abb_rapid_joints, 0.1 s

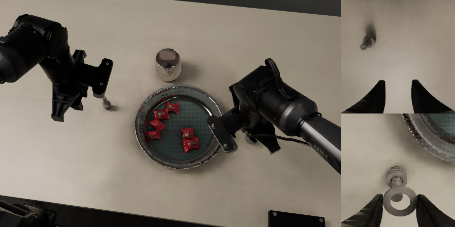R joints 35 96 -61 -13 61 -82, 269 -167 110, 14 -19 -97, 83 55 2, 35. L joints -6 92 -64 -2 68 80, 274 228 132, -1 0 -100, -100 4 1, 27. Camera -13 -19 741, 42 6 -91, 13 -99 0
T_ROB_R: MoveAbsJ [35.0,96.4,-60.8,-12.9,61.1,-82.5], vmax, fine, tool0;
T_ROB_R: g_MoveTo 34.8;
T_ROB_L: MoveAbsJ [-6.4,92.3,-64.3,-1.5,68.4,79.9], vmax, fine, tool0;
T_ROB_L: g_MoveTo 27.4;

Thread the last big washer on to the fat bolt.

T_ROB_R: MoveAbsJ [33.8,97.5,-59.6,-13.3,59.4,-83.5], vmax, fine, tool0;
T_ROB_R: g_MoveTo 28.4;
T_ROB_L: g_MoveTo 26.8;
